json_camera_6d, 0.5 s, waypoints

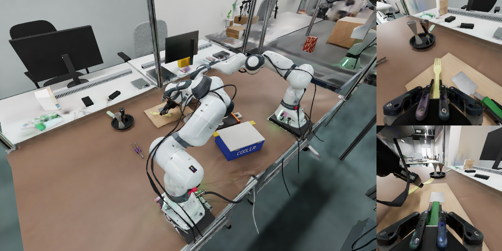R -131 -172 1506, -82 57 -4, -46 -61 64, 20. L -201 -95 1400, -65 51 56, 13 -66 74, 15. Camera 964, 0 -72 -70
{"right": {"position": [-0.131, -0.172, 1.506], "rotation": [-0.341, -0.544, -0.767, -0.463, -0.612, 0.641], "gripper": 0.020}, "left": {"position": [-0.201, -0.095, 1.400], "rotation": [-0.745, -0.557, -0.367, 0.125, -0.657, 0.743], "gripper": 0.015}}

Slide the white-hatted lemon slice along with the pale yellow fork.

{"right": {"position": [-0.134, -0.174, 1.511], "rotation": [-0.327, -0.536, -0.778, -0.456, -0.632, 0.627], "gripper": 0.000}, "left": {"position": [-0.207, -0.090, 1.422], "rotation": [-0.739, -0.556, -0.381, 0.130, -0.673, 0.728], "gripper": 0.000}}
